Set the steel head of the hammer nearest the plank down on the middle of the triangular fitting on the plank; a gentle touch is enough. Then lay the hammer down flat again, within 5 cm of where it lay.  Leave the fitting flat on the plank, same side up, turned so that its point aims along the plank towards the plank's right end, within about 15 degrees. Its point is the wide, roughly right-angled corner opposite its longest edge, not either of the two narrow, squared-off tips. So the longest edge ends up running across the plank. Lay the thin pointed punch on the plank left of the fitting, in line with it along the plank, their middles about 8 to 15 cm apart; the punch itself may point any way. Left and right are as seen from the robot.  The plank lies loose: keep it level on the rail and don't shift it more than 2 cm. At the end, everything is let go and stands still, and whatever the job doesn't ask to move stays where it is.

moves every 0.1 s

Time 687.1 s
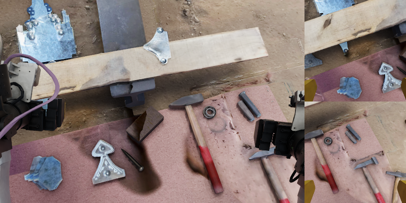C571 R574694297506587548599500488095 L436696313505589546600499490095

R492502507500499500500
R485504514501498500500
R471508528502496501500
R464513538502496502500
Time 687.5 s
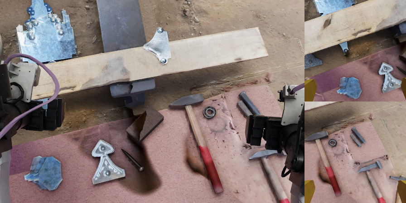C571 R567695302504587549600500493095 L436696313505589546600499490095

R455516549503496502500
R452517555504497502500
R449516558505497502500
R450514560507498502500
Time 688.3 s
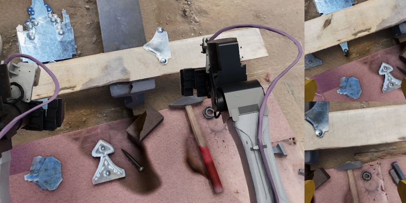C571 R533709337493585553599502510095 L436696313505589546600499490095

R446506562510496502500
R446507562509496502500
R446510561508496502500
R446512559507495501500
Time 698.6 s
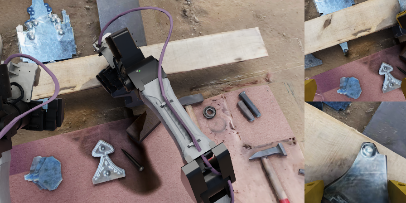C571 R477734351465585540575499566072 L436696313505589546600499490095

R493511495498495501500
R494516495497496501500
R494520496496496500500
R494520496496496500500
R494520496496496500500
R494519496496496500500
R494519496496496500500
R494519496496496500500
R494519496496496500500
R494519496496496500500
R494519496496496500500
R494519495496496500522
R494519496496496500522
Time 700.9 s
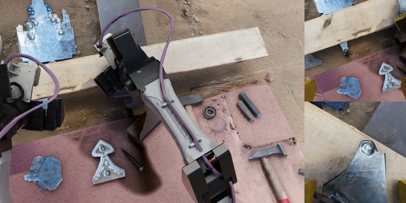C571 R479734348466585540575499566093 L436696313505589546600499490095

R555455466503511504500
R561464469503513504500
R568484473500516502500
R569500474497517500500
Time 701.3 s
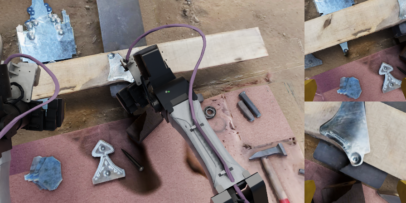C571 R496729335470587540582502558093 L436696313505589546600499490095

R567506472497517498500
R566505470498517498500
R565503470499517498500
R565502472500517498500
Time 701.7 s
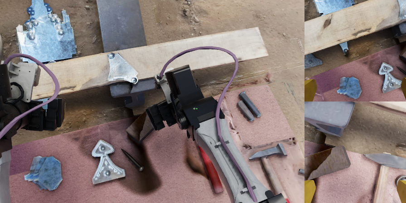C571 R516737323480592535590502544093 L436696313505589546600499490095

R560513475501515498500
R556525476501514498500
R539531483502510499500
R523531493504507500500
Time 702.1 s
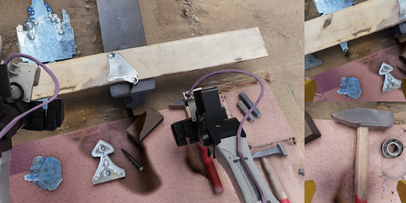C571 R532749313488594531595501532093 L436696313505589546600499490095

R509517504507503501500
R504508509508502501500
R504500510507502501500
R504499506505502501500
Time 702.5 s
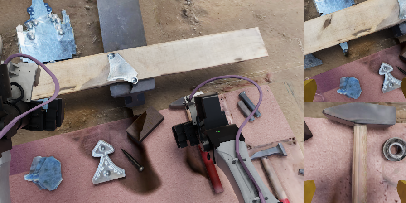C571 R532754314488593535595501531093 L436696313505589546600499490095

R505498502503502500500
R506498500
R506498499
R506498498
R506498498
R506498498
R506498498
R506498498
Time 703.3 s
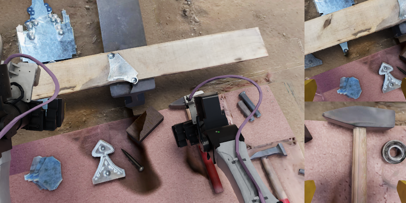C571 R532754315488592536595500531093 L436696313505589546600499490095

R506498499
R504496500
R502495501
R501494501
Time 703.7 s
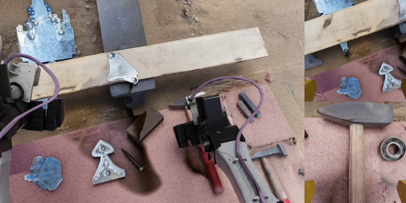C571 R533755314489593536595500530093 L436696313505589546600499490095

R501494501
R501494501
R501494501
R501494501
R500494501
R500495500
R500498500
hold
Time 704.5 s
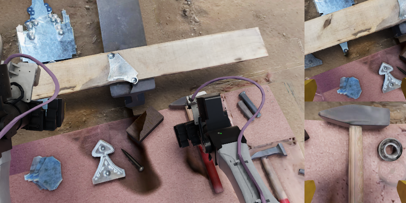C571 R533753315489592537596500530093 L436696313505589546600499490095

hold
hold
R499501503500500500460
R498502505500501500460
R498503507500501500465
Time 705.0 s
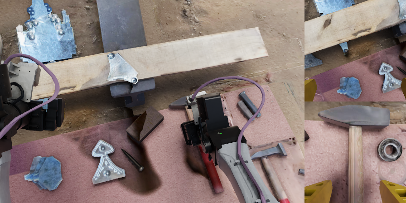C571 R533753315489592538596500529051 L436696313505589546600499490095

R497505508500501500486
R496507510499501500493
R496508510
R496508510
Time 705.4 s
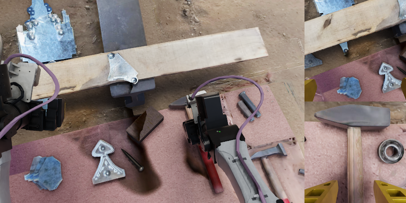C571 R533755316489592537596500528040 L436696313505589546600499490095

R496507510500501500500
R496506510
R496508509
R496510508
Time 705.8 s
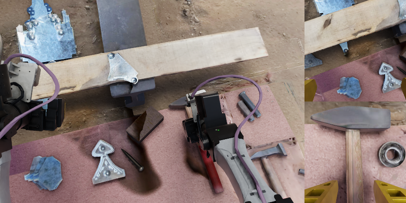C571 R533757317489592537596500527040 L436696313505589546600499490095

R496510506
R496512505
R497514503
R497515501
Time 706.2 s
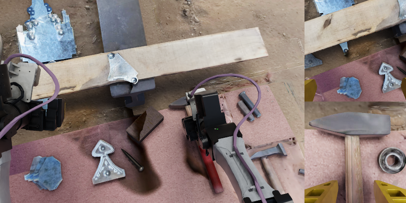C571 R533758319489591539596500527040 L436696313505589546600499490095

R498517499
R498517499
R498517499
R498517500
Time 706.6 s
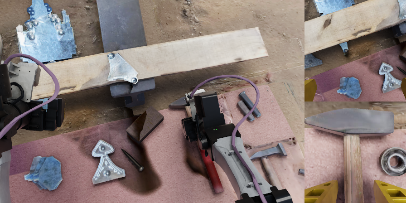C571 R533760319489591539596500527040 L436696313505589546600499490095

R497517499
R498517499
R498517499
R497518499
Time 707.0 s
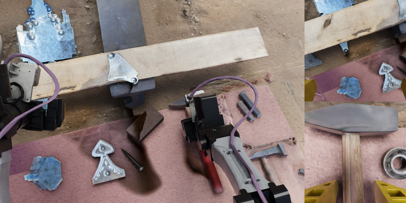C571 R533763319489591539596500527040 L436696313505589546600499490095

R497517499
R498517499
R498517499
R497516499
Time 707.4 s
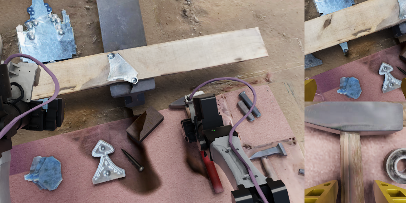C571 R533765319489591539596500526040 L436696313505589546600499490095

R498518499
R498518499
R498517499
R500500500500500500500
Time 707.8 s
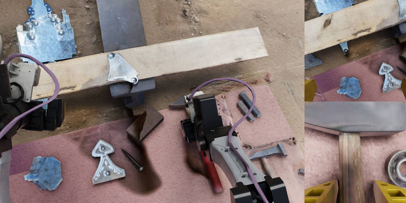C571 R533766320489591540596500526040 L436696313505589546600499490095

R500500500
hold
hold
R500501499500500500460
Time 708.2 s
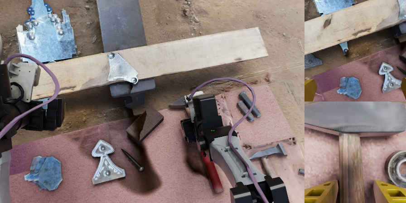C571 R532766320488591540596500527032 L436696313505589546600499490095

R500501499500500500460
R502501500500501499478
R502501500500500499478
R502501500500500499478
R502490499
R502479499
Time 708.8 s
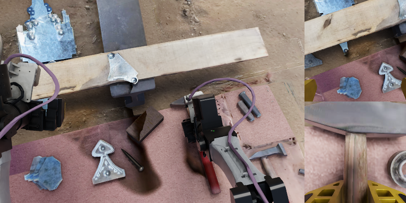C571 R532766319488591539596501527023 L436696313505589546600499490095

R503458497
R502438499
R500415506504500500490
R498400513508500501490
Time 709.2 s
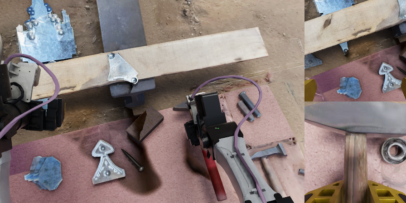C571 R534754315490594532596501526023 L436696313505589546600499490095

R491395514509500502490
R485399509507500502490
R465417507504499502490
R447431507503499502490
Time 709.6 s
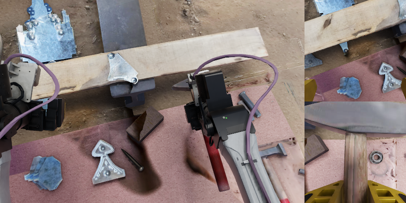C571 R529725319490592539597500525023 L436696313505589546600499490095

R428454511501499503490
R421472516500500504490
R421482520500502504490
R423481522502504504490
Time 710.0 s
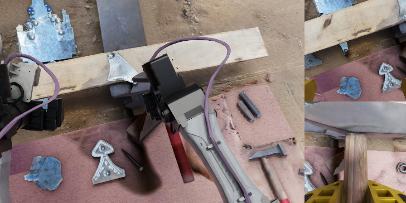C571 R504719323487593533595503530023 L436696313505589546600499490095

R433481523504504503490
R442483521505504503490
R465490516504504502490
R482497511503504500490
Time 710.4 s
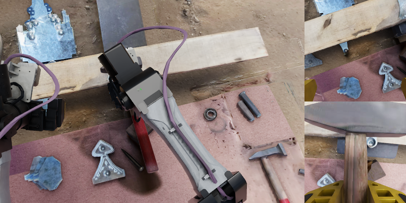C571 R486718328485593532596505529023 L436696313505589546600499490095

R494497507503503499490
R496491508505502500490
R494486510507501502490
R492483512508501503490
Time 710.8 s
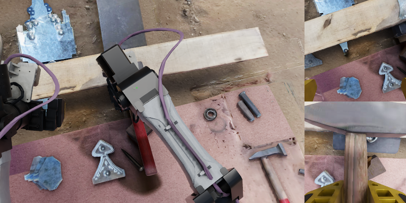C571 R487721327489595529596503527023 L436696313505589546600499490095

R491483512509500503490
R491483512509500503490
R492484512508500503490
R492484512508500503490
R491484512508500503490
R491484512508500503490
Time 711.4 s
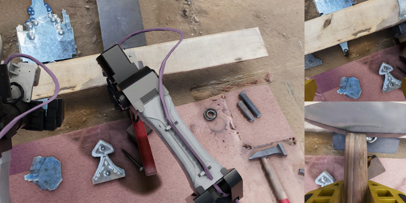C571 R487720327489595529596503526023 L436696313505589546600499490095

R491485512508500503490
R491486512508500503490
R491486512508500503490
R491487512508500503490
R491487512508500503490
R491487512508500503490
R491487512508500503490
R491487512508500503490
R492487512508500503490
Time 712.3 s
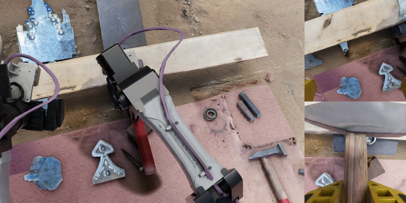C571 R487719328488594531596503526023 L436696313505589546600499490095

R493488511507500503490
R495492507504500502490
R497496504
R497497503
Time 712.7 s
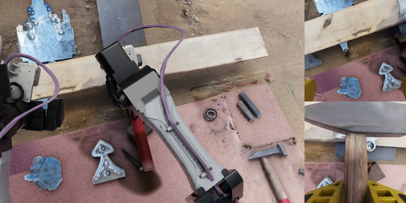C571 R486717330487593535597504526023 L436696313505589546600499490095

R498498502
R498499502
R498498502
R498498501
R498501502
R498504503500500499490
R498507504
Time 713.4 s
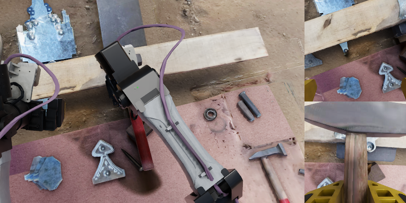C571 R486718330487593535597504526023 L436696313505589546600499490095

R497509505
R497509505500499498490
R497509505
R497509505500499499490
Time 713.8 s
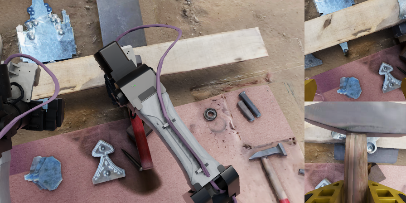C571 R486720331489594534597502526023 L436696313505589546600499490095

R497509504500500499490
R497508504499499499490
R497510503
R497510503499499498490
